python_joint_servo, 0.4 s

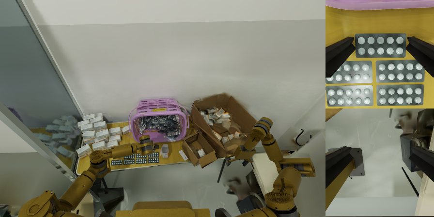R joints -55 33 89 -114 75 136 46, 358 -466 134, -2 0 -100, -1 -100 0, 91. L joints 17 94 1 -52 -58 77 -77, 550 107 2, 31 1 -95, 2 -100 0, 83. Camera -84 -6 1234, 65 0 -76, -1 -100 -1
right.servo_j([-0.952, 0.584, 1.547, -1.992, 1.314, 2.373, 0.799])
right.gripper.move(0.091)
left.servo_j([0.289, 1.635, 0.010, -0.913, -1.018, 1.349, -1.345])
left.gripper.move(0.083)

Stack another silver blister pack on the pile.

left.servo_j([0.261, 1.621, -0.007, -0.959, -1.028, 1.391, -1.357])
left.gripper.move(0.078)
